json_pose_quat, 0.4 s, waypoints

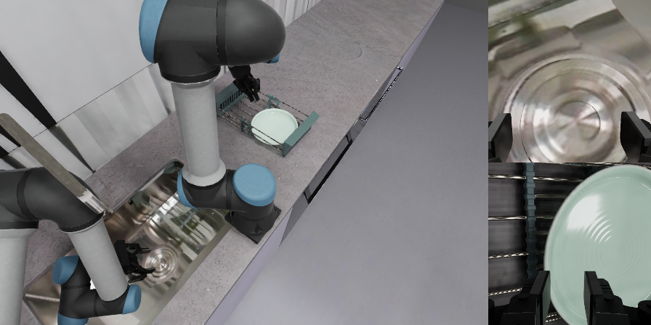R 275 -662 354, -46 -8 -89, -89 5 45, 22. L 244 16 51, -30 -58 -75, -89 45 0, 65. Camera -196 -4 1077, 35 -44 -83, -79 -62 0
{"right": {"position": [0.275, -0.662, 0.354], "rotation": [0.196, 0.675, -0.699, -0.135], "gripper": 0.022}, "left": {"position": [0.244, 0.016, 0.051], "rotation": [0.299, 0.490, -0.798, 0.183], "gripper": 0.065}}

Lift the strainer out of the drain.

{"left": {"position": [0.227, 0.003, 0.028], "rotation": [0.318, 0.479, -0.795, 0.195]}}
